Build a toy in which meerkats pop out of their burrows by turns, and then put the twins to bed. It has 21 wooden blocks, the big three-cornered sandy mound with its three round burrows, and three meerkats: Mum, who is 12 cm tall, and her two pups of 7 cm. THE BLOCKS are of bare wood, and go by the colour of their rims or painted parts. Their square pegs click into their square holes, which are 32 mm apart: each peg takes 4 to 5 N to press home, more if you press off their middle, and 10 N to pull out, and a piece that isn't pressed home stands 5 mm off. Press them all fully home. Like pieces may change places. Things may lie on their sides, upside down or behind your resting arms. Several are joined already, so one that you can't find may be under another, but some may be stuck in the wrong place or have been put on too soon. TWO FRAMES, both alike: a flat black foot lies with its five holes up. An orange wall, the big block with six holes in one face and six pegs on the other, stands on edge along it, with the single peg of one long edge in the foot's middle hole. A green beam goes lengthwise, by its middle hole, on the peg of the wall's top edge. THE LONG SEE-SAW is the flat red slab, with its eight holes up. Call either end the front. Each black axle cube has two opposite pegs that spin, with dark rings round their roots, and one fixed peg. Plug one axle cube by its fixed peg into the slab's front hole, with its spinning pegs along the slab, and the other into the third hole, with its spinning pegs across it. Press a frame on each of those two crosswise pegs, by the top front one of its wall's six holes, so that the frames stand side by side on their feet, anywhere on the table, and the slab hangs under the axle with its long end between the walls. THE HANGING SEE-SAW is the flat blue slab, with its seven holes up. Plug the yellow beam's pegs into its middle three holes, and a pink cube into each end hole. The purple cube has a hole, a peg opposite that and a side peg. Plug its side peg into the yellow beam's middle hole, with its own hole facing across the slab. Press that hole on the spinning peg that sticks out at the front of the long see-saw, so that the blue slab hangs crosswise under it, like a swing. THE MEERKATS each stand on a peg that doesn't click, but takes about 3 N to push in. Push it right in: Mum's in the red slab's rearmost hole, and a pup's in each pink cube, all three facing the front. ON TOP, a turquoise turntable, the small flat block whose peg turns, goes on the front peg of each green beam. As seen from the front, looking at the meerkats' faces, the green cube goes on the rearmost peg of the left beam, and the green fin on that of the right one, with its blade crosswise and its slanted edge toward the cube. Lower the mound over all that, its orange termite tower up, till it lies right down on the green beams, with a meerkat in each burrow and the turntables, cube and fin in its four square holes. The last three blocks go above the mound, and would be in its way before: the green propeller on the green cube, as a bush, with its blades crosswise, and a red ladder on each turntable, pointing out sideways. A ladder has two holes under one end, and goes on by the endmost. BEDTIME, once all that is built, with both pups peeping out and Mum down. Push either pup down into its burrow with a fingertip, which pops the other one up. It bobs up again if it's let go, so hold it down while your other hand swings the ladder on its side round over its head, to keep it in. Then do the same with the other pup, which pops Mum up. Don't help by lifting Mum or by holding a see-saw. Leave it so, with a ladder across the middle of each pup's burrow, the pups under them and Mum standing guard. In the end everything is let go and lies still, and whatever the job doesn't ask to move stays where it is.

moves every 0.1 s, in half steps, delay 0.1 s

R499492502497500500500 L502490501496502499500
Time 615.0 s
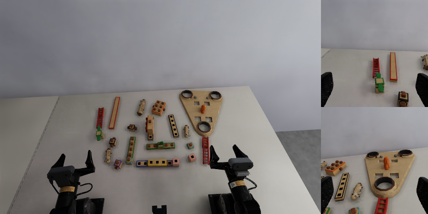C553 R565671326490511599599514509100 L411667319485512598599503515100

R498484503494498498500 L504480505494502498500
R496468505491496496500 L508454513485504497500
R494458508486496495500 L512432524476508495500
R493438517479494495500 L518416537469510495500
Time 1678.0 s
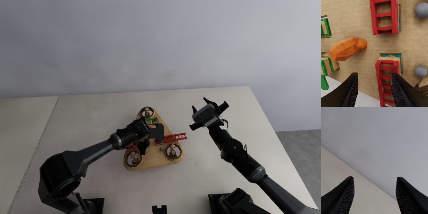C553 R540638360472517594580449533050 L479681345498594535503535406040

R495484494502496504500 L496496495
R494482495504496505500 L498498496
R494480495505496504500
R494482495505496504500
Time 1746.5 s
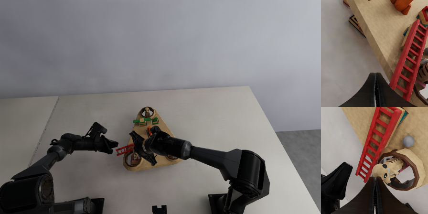C553 R471674328451582530556556439000 L444689340564571531570464439000

R538444530502512504500
R544438532501514506500
R554432539501516506500
R555430537501516506500
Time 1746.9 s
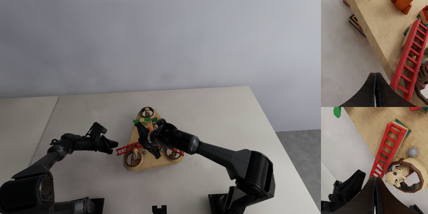C553 R477667333452581534550557435000 L444689340564571531570464438000

R555434530501516506500
R521470505500504503500
R487504483498494499500
R463530466497486498500
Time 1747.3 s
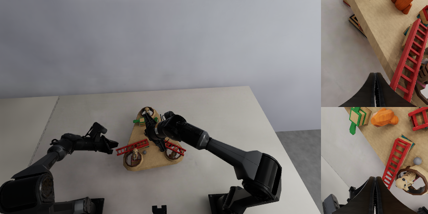C553 R483660338453580538545559433000 L444689340564571531570464438000

R451546455497482498500
R445554453497480498500
R451552455497482498500
R460546459498484499500
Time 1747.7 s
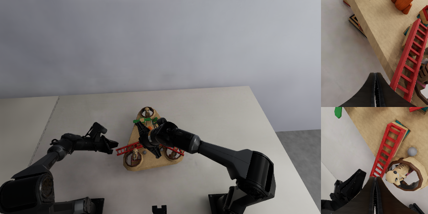C553 R475668331452582532553556436000 L444689340564571531570464438000

R468538465498486499500
R474530471500488500500
R479524478500490500500
R484516481500494500500
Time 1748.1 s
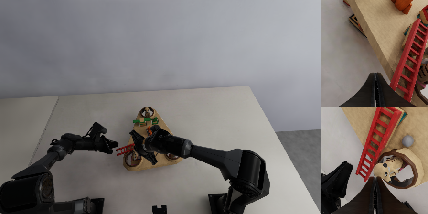C553 R471674327451583528558554439000 L444689340564571531570464438000

R489514487
R493514493
R498514496
R500516497
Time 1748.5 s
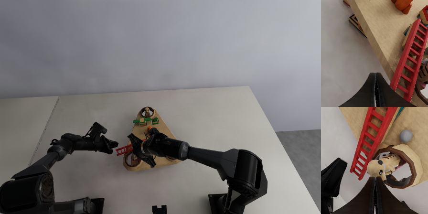C553 R469678325451583527559554440000 L444689340564571531570464438000

R497514498
R497512498
R498506499
hold
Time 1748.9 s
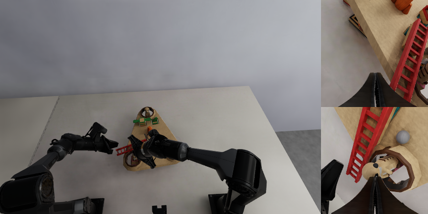C553 R469680324451583527559554440000 L444689340564571531570464438000

hold
hold
hold
R498512499500498500500 L504500484500498500500
